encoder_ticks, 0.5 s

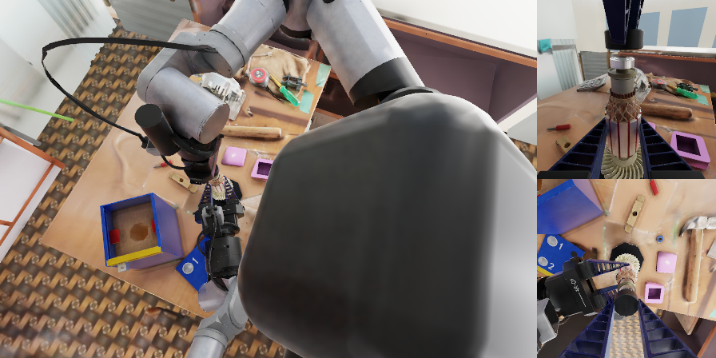R joints -83 -70 66 -120 -90 85 -29, 327 -181 234, 10 2 -99, 17 -99 0, 31. L joints -52 25 -96 -81 -96 38 -58, 330 -184 137, 42 -91 0, -91 -42 1, 38. Camera 131 17 889, 9 -31 -95, -96 -29 0
1099,1250,2803,682,1020,3010,1720,31,1456,2327,961,1128,961,2484,1392,38

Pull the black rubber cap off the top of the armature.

1088,1245,2794,679,1008,3019,1719,0,1456,2327,961,1128,961,2484,1392,0
